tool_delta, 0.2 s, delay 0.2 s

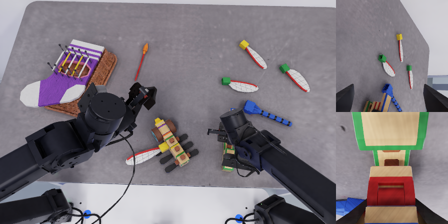R 212 773 270, 8 86 51, -99 -1 16, 31. L -52 549 273, 49 50 71, 56 -81 18, 65. Camera 824, 0 92 39, 100 0 0

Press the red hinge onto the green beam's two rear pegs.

R503501505500499499484 L500500500500500500501
